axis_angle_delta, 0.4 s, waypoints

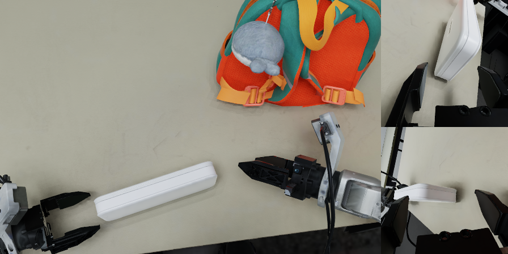R 261 -83 86, 40 86 -32, 32 -46 -83, 79. L 191 188 54, 34 -92 -21, -84 -40 36, 61. Camera 100 22 681, 35 0 -93, -1 -100 0

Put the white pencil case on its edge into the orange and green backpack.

right position: 1.9 -3.6 1.8; rotation: -0.43 -0.76 -0.49 28.8; gripper: 8.0
left position: 0.5 0.3 -0.6; rotation: 0.28 -0.93 -0.23 20.6; gripper: 6.2
